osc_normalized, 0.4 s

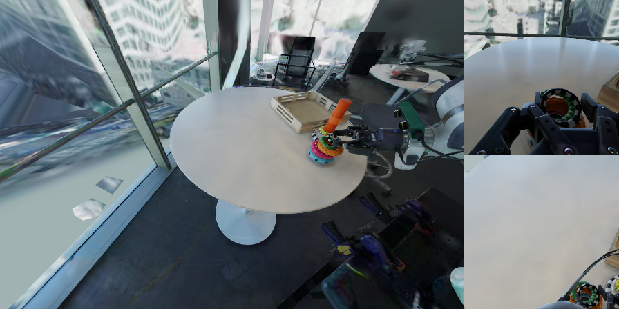R 481 -26 109, 76 59 -27, 62 -79 2, 59. Camera 279 510 466, 60 -34 -72, -47 -88 2

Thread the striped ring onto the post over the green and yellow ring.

[0.044, -0.054, 0.346, -0.123, 0.129, 0.111, -0.03]
